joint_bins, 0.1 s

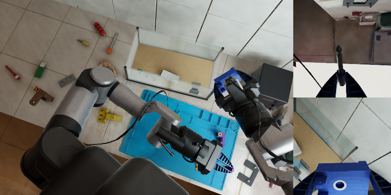R joints -97 -69 90 -104 101 -17 83, 528 -20 244, 54 65 -54, 84 -36 40, 78. L joints -59 35 -73 -110 31 16 -117, 306 -214 160, 17 -94 -30, 98 19 -2, 12. Camera 127 12 1055, 21 17 -96, 64 -77 0

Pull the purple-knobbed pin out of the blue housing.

128 128 128 128 128 128 128 92 119 126 121 127 137 138 126 0
